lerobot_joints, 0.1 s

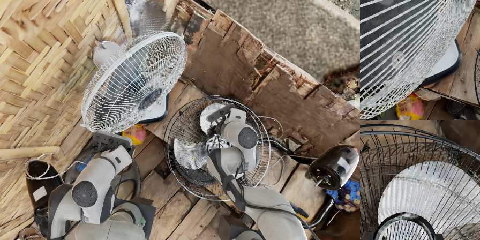R joints 26 6 2 -132 9 154 -21, 520 -16 200, 22 20 -96, 66 -75 0, 56. L joints 3 -64 4 -162 4 125 8, 351 352 403, 47 3 -88, -4 -100 -5, 75. Camera 330 120 1469, 14 3 -99, 22 -98 0
{"right_j1.pos": 25.7, "right_j2.pos": 5.6, "right_j3.pos": 2.4, "right_j4.pos": -132.2, "right_j5.pos": 8.8, "right_j6.pos": 153.6, "right_j7.pos": -21.2, "right_grip.pos": 64, "left_j1.pos": 3.4, "left_j2.pos": -63.8, "left_j3.pos": 4.1, "left_j4.pos": -161.6, "left_j5.pos": 3.6, "left_j6.pos": 124.9, "left_j7.pos": 7.5, "left_grip.pos": 85}

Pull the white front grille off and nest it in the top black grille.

{"right_j1.pos": 24.7, "right_j2.pos": -2.7, "right_j3.pos": 1.2, "right_j4.pos": -139.1, "right_j5.pos": 12.0, "right_j6.pos": 150.8, "right_j7.pos": -29.2, "right_grip.pos": 18, "left_j1.pos": 2.9, "left_j2.pos": -64.6, "left_j3.pos": 1.3, "left_j4.pos": -160.6, "left_j5.pos": 5.6, "left_j6.pos": 124.9, "left_j7.pos": 7.6, "left_grip.pos": 74}
